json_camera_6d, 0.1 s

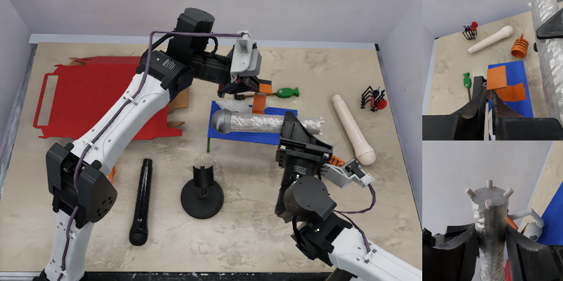R 169 -38 678, 30 -87 38, 14 44 89, 36. L 104 -121 719, 95 18 24, -14 97 -19, 5. Camera 862, 3 -41 -91
{"right": {"position": [0.169, -0.038, 0.678], "rotation": [0.943, 0.215, -0.253, 0.139, 0.436, 0.889], "gripper": 0.036}, "left": {"position": [0.104, -0.121, 0.719], "rotation": [0.271, -0.146, -0.952, -0.137, 0.973, -0.188], "gripper": 0.005}}

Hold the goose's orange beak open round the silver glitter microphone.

{"right": {"position": [0.160, -0.037, 0.681], "rotation": [0.942, 0.215, -0.258, 0.142, 0.442, 0.885], "gripper": 0.020}, "left": {"position": [0.100, -0.117, 0.723], "rotation": [0.267, -0.175, -0.948, -0.152, 0.963, -0.221], "gripper": 0.000}}
